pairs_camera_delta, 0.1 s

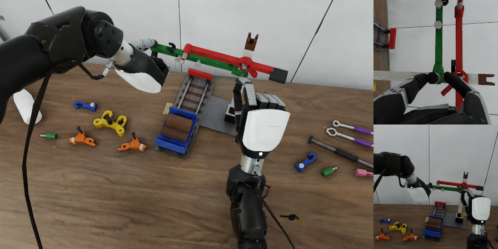R 114 -83 643, -15 -79 60, 2 -61 -79, 23, tips -8 134 177, -5 177 172, -12 129 110, -34 125 105, -51 127 109. L -75 -186 705, 26 -78 57, -2 58 81, 13, tips 50 141 167, 47 174 162, 41 132 105, 62 128 97, 78 128 96. Camera 759, -1 -47 -88

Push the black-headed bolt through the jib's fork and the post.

R: position x=-1 y=+8 z=-5 rotation rx=+0.5 ry=+0.1 rz=+0.0 grip=+5 index index_x=+0 index_y=-1 index_z=+0 | L: rotation rx=+0.1 ry=+0.1 rz=+0.0 grip=-13 thumb thumb_x=+0 thumb_y=+0 thumb_z=+0 index index_x=+0 index_y=+0 index_z=+0
